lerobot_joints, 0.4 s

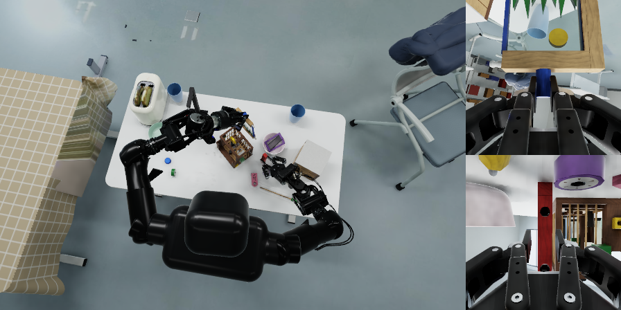R joints 31 -35 14 67 -121 -25 16, 407 -164 65, 62 69 -38, -75 66 0, 32. L joints -87 21 -15 -74 -111 34 -11, 507 -40 335, 51 -65 -56, 69 70 -19, 16. Camera 10 -71 1444, 28 5 -96, 14 -99 -1
{"right_j1.pos": 30.9, "right_j2.pos": -35.4, "right_j3.pos": 13.8, "right_j4.pos": 66.6, "right_j5.pos": -121.4, "right_j6.pos": -25.0, "right_j7.pos": 16.4, "right_grip.pos": 36, "left_j1.pos": -87.1, "left_j2.pos": 21.4, "left_j3.pos": -15.0, "left_j4.pos": -74.3, "left_j5.pos": -110.8, "left_j6.pos": 34.0, "left_j7.pos": -11.3, "left_grip.pos": 19}

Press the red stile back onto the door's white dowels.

{"right_j1.pos": 30.0, "right_j2.pos": -35.3, "right_j3.pos": 15.1, "right_j4.pos": 66.7, "right_j5.pos": -122.3, "right_j6.pos": -24.7, "right_j7.pos": 16.7, "right_grip.pos": 4, "left_j1.pos": -87.1, "left_j2.pos": 21.4, "left_j3.pos": -15.0, "left_j4.pos": -74.3, "left_j5.pos": -110.8, "left_j6.pos": 34.0, "left_j7.pos": -11.3, "left_grip.pos": 3}
